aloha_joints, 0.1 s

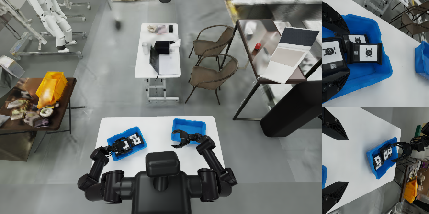R joints -8 -35 22 -99 5 6 61, 422 -85 229, 20 77 -60, 97 -9 21, 96. L joints -5 44 -21 -71 -8 -13 -40, 442 304 93, 45 -50 -74, -89 -31 -34, 90. Camera -114 -18 1574, 54 1 -84, -1 -100 -2
[-0.094, 0.771, -0.367, -1.232, -0.144, -0.223, -0.692, 0.88, -0.148, -0.607, 0.381, -1.721, 0.088, 0.098, 1.061, 0.93]

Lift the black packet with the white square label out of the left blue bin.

[-0.100, 0.769, -0.370, -1.230, -0.145, -0.224, -0.694, 0.87, -0.261, -0.586, 0.452, -1.674, 0.114, 0.108, 1.132, 0.93]
